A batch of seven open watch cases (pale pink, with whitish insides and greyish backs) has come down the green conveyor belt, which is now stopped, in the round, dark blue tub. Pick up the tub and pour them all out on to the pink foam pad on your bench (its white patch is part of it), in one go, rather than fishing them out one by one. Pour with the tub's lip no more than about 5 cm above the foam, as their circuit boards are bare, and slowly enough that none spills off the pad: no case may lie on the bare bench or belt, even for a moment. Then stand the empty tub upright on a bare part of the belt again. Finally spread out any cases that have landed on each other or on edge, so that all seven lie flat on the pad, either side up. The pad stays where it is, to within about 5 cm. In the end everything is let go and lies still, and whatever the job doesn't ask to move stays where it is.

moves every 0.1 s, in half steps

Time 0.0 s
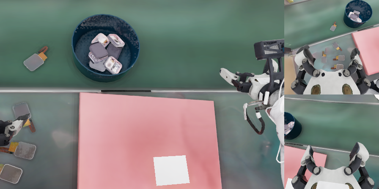C566 R612685343481558579597501523121e641678222 L471682304517560578598499480120e487667184

L509502513500502500500
L516504526498504500500
L528508545496508500486
L535510558496510500486
L537508556496510498491
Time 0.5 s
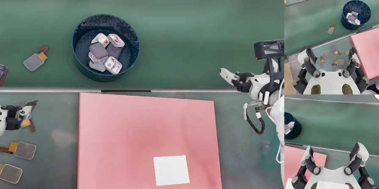C566 R612685343481558579597501523121e641678222 L476683311520562576597498475108e484669191

L537508556496510498488
L538508562496512500489
L540508564496512500493
L540508564496510498488
L540510564496510498489
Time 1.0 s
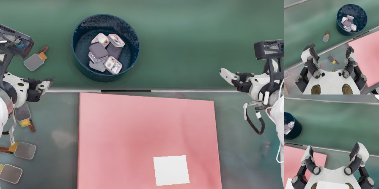C566 R612685343481558579597501523121e641678222 L487686327529564571594495466090e480672209

L538510562496512500493
L538508562496512500487e483494569
L540508564496510500488e485490569
L540508564496510500493
L540510562496512500488
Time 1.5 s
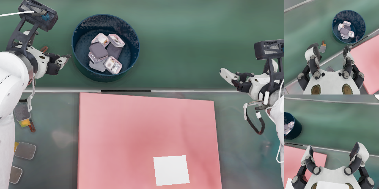C566 R612685343481558579597501523121e641678222 L496689343536567565590493457073e478670227

L540508564496512500489
L540508564496510498493
L540506564496510498488
L538510562496510500489
L537506558496510500493
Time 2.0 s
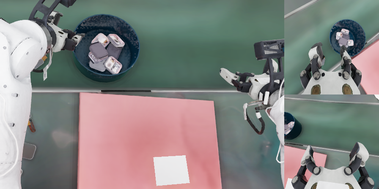C566 R612685343481558579597501523121e641678222 L505692357542569559586491450055e480667243

L524504539498506498500
L519502532498506498488
L519506530498506500488
L521502530498504500493
L516502524498504500500
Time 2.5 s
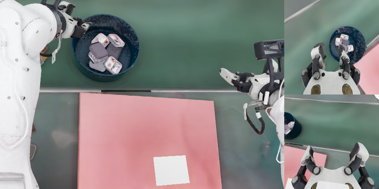C566 R612685343481558579597501523121e641678222 L510694365545570556584488446042e483662253

L512502519
L510500517
L511500513500504500500
L509500511
L507500511
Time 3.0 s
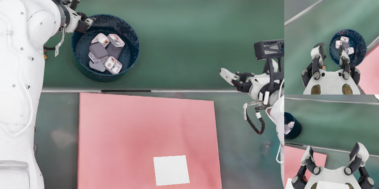C566 R612685343481558579597501523121e641678222 L513694369547570554582488444042e484660257

L507502511
L507500511498502500500
L505500507
L504498502
hold
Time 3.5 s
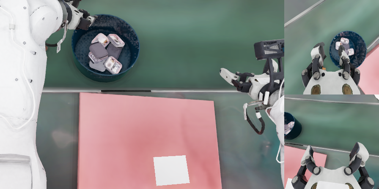C566 R612685343481558579597501523121e641678222 L514694371547570553582488444042e485658259

hold
L502512498
L502522498
L500540498500500500491
L500552496500500500491
L501558494498500500489
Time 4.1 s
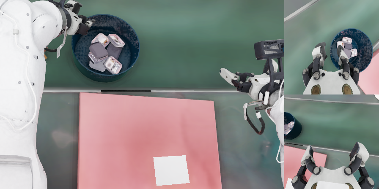C566 R612685343481558579597501523121e641678222 L514702371547570554582488444033e485659258

L501556494498502500493
L500540496498502500494
L498526498
L500508502500500500472
L500502500500500500474
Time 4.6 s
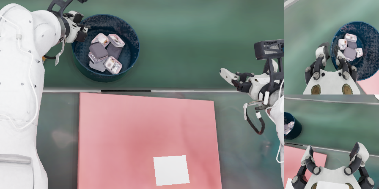C566 R612685343481558579597501523121e641678222 L513709370548570553581487443010e485659258

L502498502502500500486
L502498502
hold
hold
L502486500
L500474500
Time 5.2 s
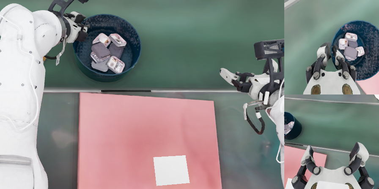C566 R612685343481558579597501523121e641678222 L514708370548570553581488443005e485659258

L498450502
L496432504
L497432506
L497442506
L497464506
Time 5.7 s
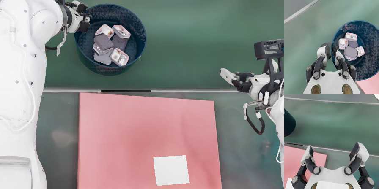C566 R612685343481558579597501523121e641678222 L514696370548570553581488443005e485659258

L497484506
L496494502
L496496502
L496496502
L498498502
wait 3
L505494490502504500496
L510490479504508500496
L522484458510518501496
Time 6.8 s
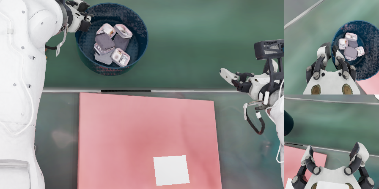C566 R612685343481558579597501523121e641678222 L515692368550568553579489439005e484660256

L532482443516526504496
L522488456512518503496
L527488454512520501496
L535480445516526500496
L528486457512520499496e463504466
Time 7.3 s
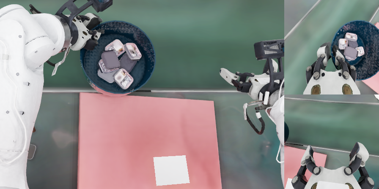C566 R612685343481558579597501523121e641678222 L523687356560562551565499424005e480664247

L528486457514520499496e455498467
L531482447520526502496
L528490457512520499496
L528488459514520497496e462492474
L535478449520528496496e453486471
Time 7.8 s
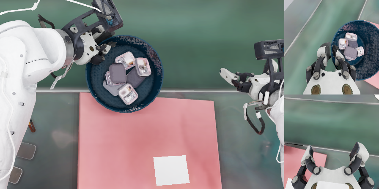C566 R612685343481558579597501523121e641678222 L529682347569554548552509415005e472664240

L538480439524532498496
L538480441524530496496
L536478443525528494496e471492471
L531478449525526492496e458480478
L531484449525528494496
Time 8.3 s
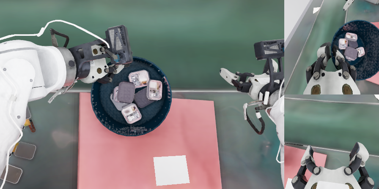C566 R612685343481558579597501523121e641678222 L538675332584539539527532409005e463661233

L533486447525528492496
L531484449525526490496e465478489
L527486450525526490496e456468494
L523488452527526493496
L520486456527524491496
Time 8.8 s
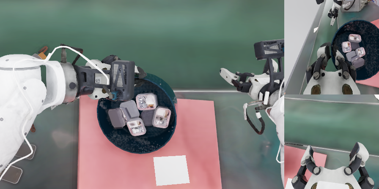C566 R612685343481558579597501523121e641678222 L544670321593524527511551415005e456657231

L518490458527522489496
L516492459527520489496e475474506
L512496461529520489496e479476506
L508498461531520489496
L506500462529518487496
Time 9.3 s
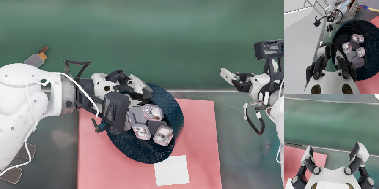C566 R612685343481558579597501523121e641678222 L548666310599506511503574433005e452653231

L503500464529516487496
L501502468530512485496
L499504468532512485496
L497508468532510485496
L495506471530508485496
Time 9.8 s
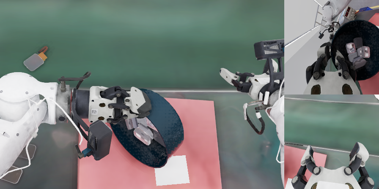C566 R612685343481558579597501523121e641678222 L547666302600491500508590458005e454654231

L501502468531504487496
L507500465535500491496
L512496461537500494496
L514496459537498494496
L526498462534496499496
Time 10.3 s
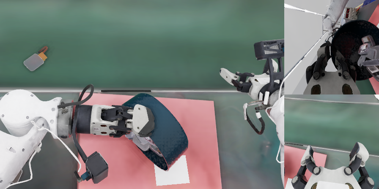C566 R612685343481558579597501523121e641678222 L550666293599486495514599491005e455656226

L538500465534494505496
L549498471533494511496
L557500475531492515496
L563500476531492513496
L563502474529492513496
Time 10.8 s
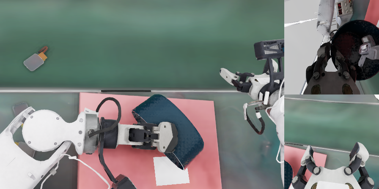C566 R612685343481558579597501523121e641678222 L563667287600499500500598522005e455657223

L565504476529492515496
L565504476531490515496
L567504476531490513496
L567508476529490513496e496492524
L561510476527490507496e452434596
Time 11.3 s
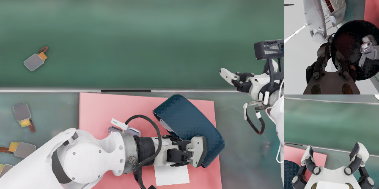C566 R612685343481558579597501523121e641678222 L579669284599511513484587546005e456656226

L553514471530494505496
L526516478522498506496e468406627
L520522476522498500496e497400636
L520522478525498492496
L514520477517504496496e543420619
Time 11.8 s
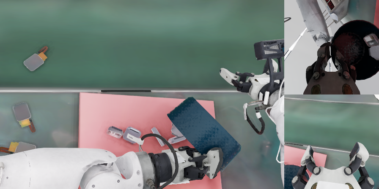C566 R612685343481558579597501523121e641678222 L587671280598503520485578560005e453636257

L512518483512504499496e544446581
L517504494512500497496
L521500490510500497496
L513502495506500497496
L510492501500502502496e523470530
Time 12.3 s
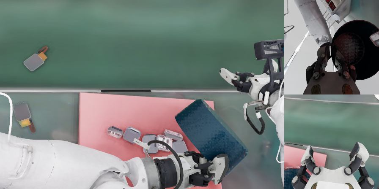C566 R612685343481558579597501523121e641678222 L590671278598500520487574566005e462629269

L509480507495500506496e517456530
L508478503
L502492498
hold
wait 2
L490500501496498498496
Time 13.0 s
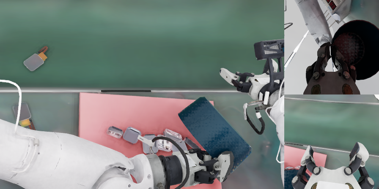C566 R612685343481558579597501523121e641678222 L591668279598502520486575564005e463623272

L482494504492496497496
L461484510480490494496
L447472513473486489496e462470480
L442470520471484487496e458466476
L441466524471484489496
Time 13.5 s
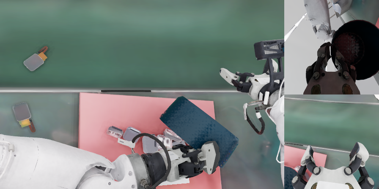C566 R612685343481558579597501523121e641678222 L580663283595499530486588546005e455618268

L462480518482488494496
L466480521483490492496
L453476532475486490496
L463480525485490492496
L465484527483490492496
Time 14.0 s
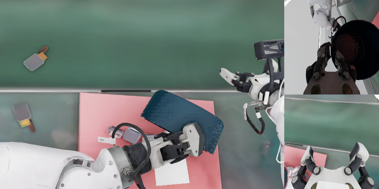C566 R612685343481558579597501523121e641678222 L571658289592498540489595530005e448614261

L456486540473486489496
L467490531483490492496
L469492531485490492496
L458496544475486492496
L466496535482490494496
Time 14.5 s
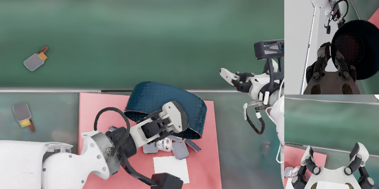C566 R612685343481558579597501523121e641678222 L561656299586501550495600506005e442610254

L468494535485492492496e484496474
L461498548477488490496e483498472
L465496545483488492496
L470498541483488492496
L463500553477486490496
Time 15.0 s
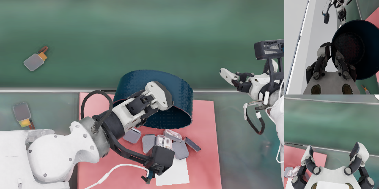C566 R612685343481558579597501523121e641678222 L552656309581505558503599486005e440608250

L469498545485490492496
L469498547485490492496
L465502555477488492496
L471498547484488494496
L473494548485488492496
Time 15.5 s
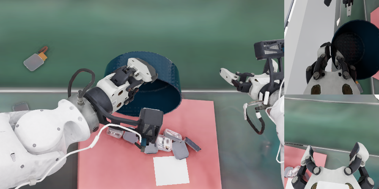C566 R612685343481558579597501523121e641678222 L545657321575511565513594469005e439606248

L466496557477488490496e495504489
L471492547485490492496e495506489
L471496549483488492496
L470504555475486490496
L475498548485490492496
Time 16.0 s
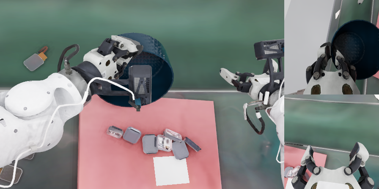C566 R612685343481558579597501523121e641678222 L538657333569519570524585454005e438606247

L477498546485490492496
L470504557475486490496
L478498544484490494496
L477500546484490494496
L472510556475486490496e507512513
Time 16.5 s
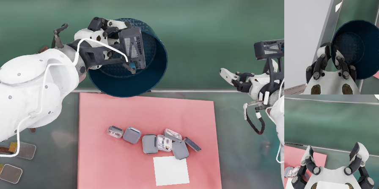C566 R612685343481558579597501523121e641678222 L531659346563528572536572441005e440606250

L478502544485490492496e505512507
L480508540483490492496
L475520550473486489496
L468520559471482489496
L470522557471482487496
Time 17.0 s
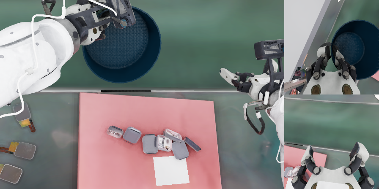C566 R612685343481558579597501523121e641678222 L525663358557539572550553432005e443608255

L473528552471482487496
L473532548471482489496
L476542542469482489496
L476550538469482489496e524530524
L479562530469482489496e524536522
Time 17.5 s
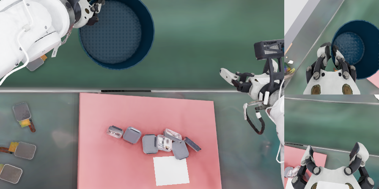C566 R612685343481558579597501523121e641678222 L519673369551553568566527429005e448611262

L482568524469482487496
L489544513483490492496
L489544509485490492496
L489560507477486490496
L489554505480490494496
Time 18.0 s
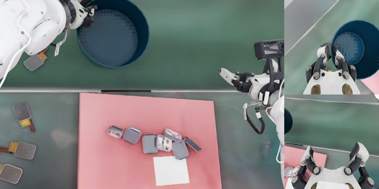C566 R612685343481558579597501523121e641678222 L516687371548562562575507434005e454617266

L490554501481490492496
L490564501477486490496
L490560497480490494496
L492558497482492494496e524538506
L492562499483490492496e527544507
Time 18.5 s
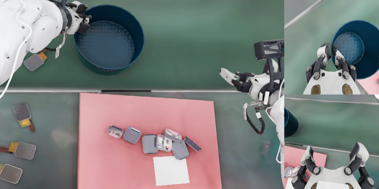C566 R612685343481558579597501523121e641678222 L514701372548569554580491441005e459624269

L496558498488492495496
L498542498
L500522500
L498516500
L500510500500500500530
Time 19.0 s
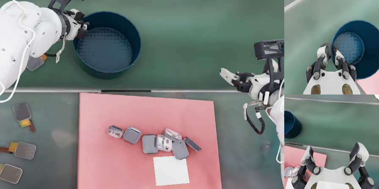C566 R612685343481558579597501523121e641678222 L513708372547570553582488443005e463628270

L500506498500500500530
L500504498500500500522
L498506496498500500506
L498506496
L498506498
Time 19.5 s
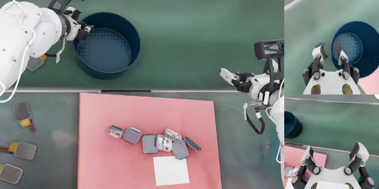C566 R612685343481558579597501523121e641678222 L514708372547570553582488443034e463628270

L498504498
L500482498
L500462498
L500424504502500498510
L501402506502500498510
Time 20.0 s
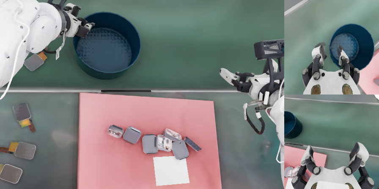C566 R612685343481558579597501523121e641678222 L513703370547571552582487444037e460625269

L501430508504500500507
L503470506e494500495
Le498510496
hold
hold
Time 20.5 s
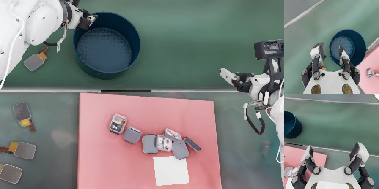C566 R612685343481558579597501523121e641678222 L514694371547570553581488443044e457623268

hold
hold
L508500483500508502500
L515500465499516506500
L525500448499522510500
L532498437499528510500
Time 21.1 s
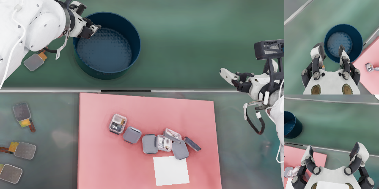C566 R612685343481558579597501523121e641678222 L517694363550573547575492434044e455622266

L529498447499524508500
L525500446499524510500
L530500439499528510500
L527498446499524508500e489502489
L527500446499522510505e491506489
